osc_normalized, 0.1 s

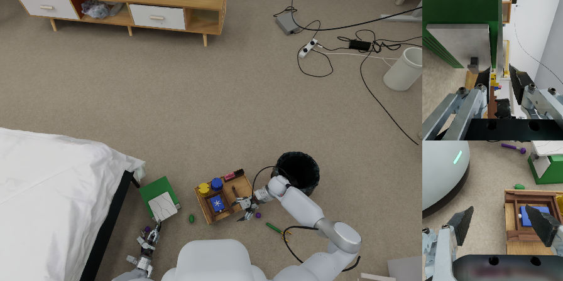R 360 -115 230, -27 71 -65, 93 37 2, 76. L 354 291 132, 95 -32 -1, 1 0 100, 27. Camera 46 -5 1562, 50 0 -87, -3 -100 -1

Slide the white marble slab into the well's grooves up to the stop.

[0.000, 0.000, 0.000, 0.000, 0.000, 0.000, -0.52, 0.020, 0.005, 0.003, 0.000, 0.000, 0.007, 0.46]
